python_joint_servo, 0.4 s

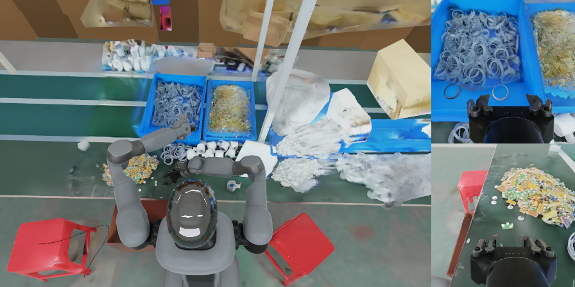R joints 3 84 -82 71 61 -12 -20, 415 254 37, -4 74 -67, 100 4 0, 46. L joints -21 -62 78 -71 -131 22 -45, 737 117 165, 61 -1 -80, -3 -100 -1, 79. Camera -185 -48 1427, 54 -2 -84, 1 -100 2
right.servo_j([0.055, 1.473, -1.426, 1.236, 1.070, -0.211, -0.350])
right.gripper.move(0.046)
left.servo_j([-0.359, -1.084, 1.354, -1.231, -2.287, 0.391, -0.787])
left.gripper.move(0.079)

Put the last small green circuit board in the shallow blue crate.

right.servo_j([0.021, 1.556, -1.423, 1.145, 1.071, -0.210, -0.351])
left.servo_j([-0.359, -1.084, 1.351, -1.231, -2.287, 0.391, -0.787])
left.gripper.move(0.080)
